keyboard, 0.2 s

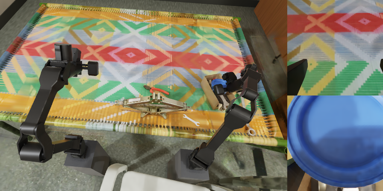R 497 791 529, -11 94 33, 98 4 21, 80. L -278 585 535, 6 62 78, 100 1 -9, 86. Camera 885, 2 85 53, 100 -2 0

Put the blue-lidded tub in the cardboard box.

R> f4 x11
